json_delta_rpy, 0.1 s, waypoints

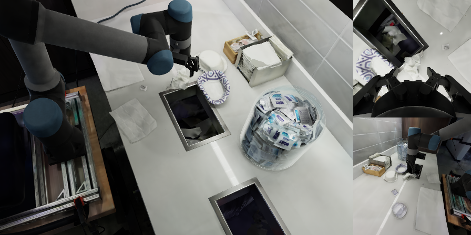R 510 88 89, 1 0 -100, -77 63 -1, 85. Camera 264 -575 896, 17 49 -85, 94 -33 0

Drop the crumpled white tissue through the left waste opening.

{"arm": {"position": {"x": 0.8, "y": 2.4, "z": -9.9}, "rotation": {"roll": 0.0, "pitch": 0.4, "yaw": -0.7}}}
